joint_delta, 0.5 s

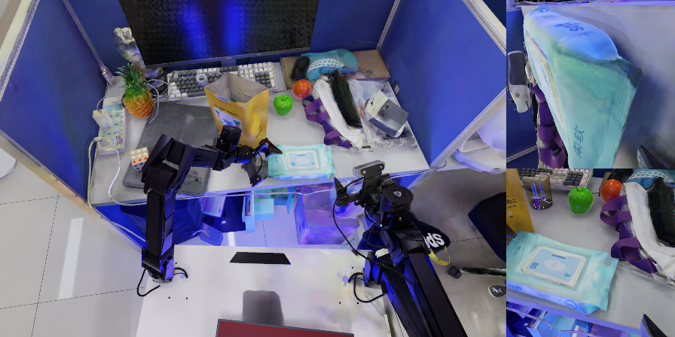R joints 10 24 19 -14 -10 -4, 247 -230 181, 88 33 -35, 35 -94 0, 84. L joints -27 118 61 19 44 128, 380 -16 54, 19 -87 -45, 2 46 -89, 82. Camera -167 28 949, 49 2 -87, 3 -100 -1

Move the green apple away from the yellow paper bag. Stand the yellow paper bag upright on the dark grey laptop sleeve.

R500500500500500500501 L550393431430527507501
